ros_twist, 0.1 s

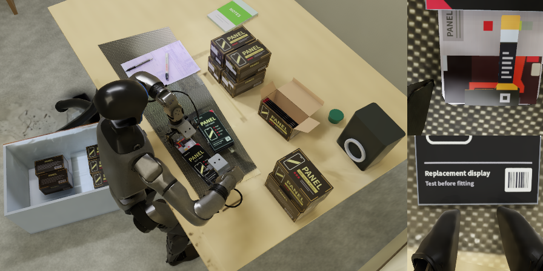R 223 -195 17, -5 42 -91, 100 8 -1, 27. L 205 34 18, 2 -26 -97, -99 -11 1, 81. Camera -143 -597 1239, 30 42 -86, 82 -58 1

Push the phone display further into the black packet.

right_twist: {linear: {x: 0.000, y: 0.000, z: 0.000}, angular: {x: 0.00, y: 0.00, z: 0.00}}
right_gripper: {position: 0.026}
left_twist: {linear: {x: -0.005, y: 0.027, z: -0.001}, angular: {x: 0.00, y: 0.00, z: 0.00}}
left_gripper: {position: 0.082}
